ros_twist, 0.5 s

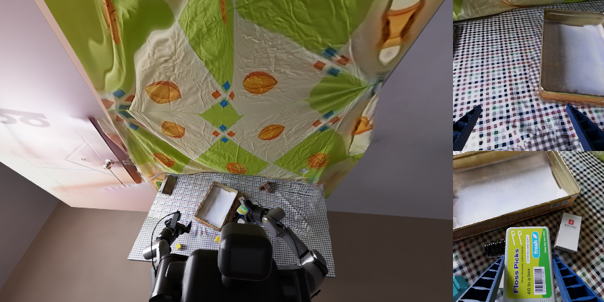R 424 -76 107, 39 51 -77, 80 -61 0, 55. L 337 312 125, 78 -21 -59, -24 -97 2, 101. Camera -62 17 1338, 63 4 -78, 7 -100 1

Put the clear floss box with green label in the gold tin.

right_twist: {linear: {x: 0.048, y: 0.136, z: -0.009}, angular: {x: 0.00, y: -0.01, z: 0.11}}
right_gripper: {position: 0.040}
left_twist: {linear: {x: 0.000, y: 0.000, z: 0.000}, angular: {x: 0.00, y: 0.00, z: 0.00}}
left_gripper: {position: 0.101}
